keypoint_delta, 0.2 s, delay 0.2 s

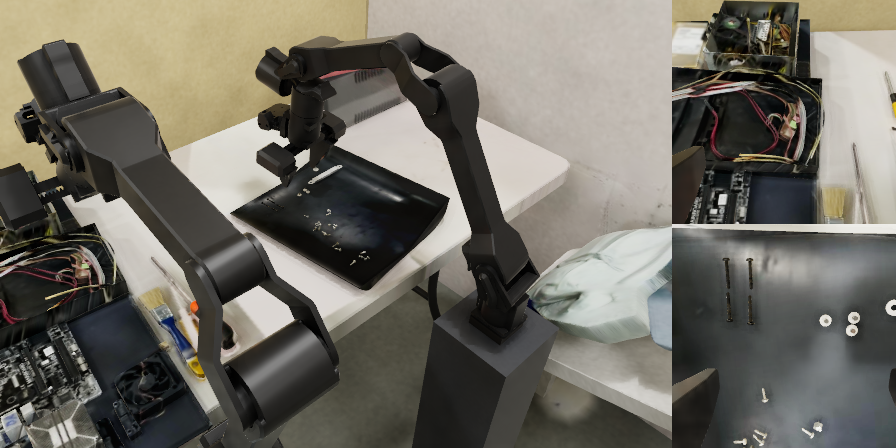R -64 638 909, -13 99 11, 62 -1 79, 75. L -312 421 574, -50 63 60, 77 1 64, 86. Camera 718, 0 64 77, 100 -1 0

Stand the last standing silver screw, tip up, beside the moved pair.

R511477471468494521503495521 L500500500500500500500500500
